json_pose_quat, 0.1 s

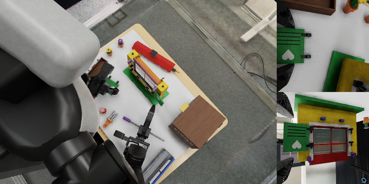R 296 -132 123, 86 50 -1, 2 -1 100, 92. L 201 123 2, 38 12 -92, 29 -96 0, 83. Camera 117 -236 1142, 15 19 -97, 78 -62 0
{"right": {"position": [0.296, -0.132, 0.123], "rotation": [0.346, 0.358, 0.614, 0.613], "gripper": 0.092}, "left": {"position": [0.201, 0.123, 0.002], "rotation": [0.030, -0.969, -0.145, -0.199], "gripper": 0.083}}

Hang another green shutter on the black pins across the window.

{"right": {"position": [0.297, -0.132, 0.123]}, "left": {"position": [0.200, 0.123, 0.003], "rotation": [0.031, -0.968, -0.145, -0.201], "gripper": 0.042}}
